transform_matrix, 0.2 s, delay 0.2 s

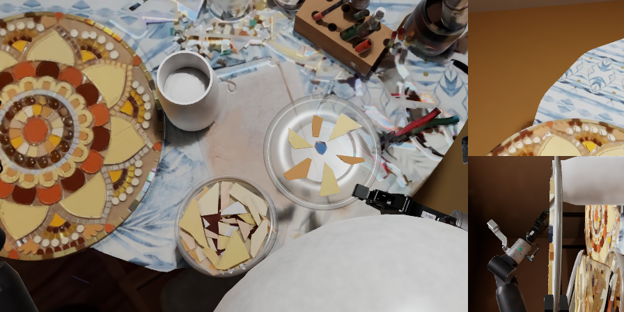R 132 -186 174, 83 56 0, 0 0 -100, 4. L 563 233 178, 79 -12 -60, -14 -99 1, 69. Camera 165 15 1019, 13 -9 -99, -56 -83 0
right matrix: 0.560 -0.002 0.828 0.132 -0.828 0.005 0.560 -0.186 -0.005 -1.000 0.001 0.174; gripper: 0.004
left matrix: 0.592 -0.141 0.794 0.563 -0.077 -0.990 -0.119 0.233 0.802 0.009 -0.597 0.178; gripper: 0.069

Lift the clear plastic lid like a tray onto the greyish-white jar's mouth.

right matrix: 0.627 0.010 0.779 0.214 -0.779 0.007 0.627 -0.157 0.001 -1.000 0.012 0.204; gripper: 0.000
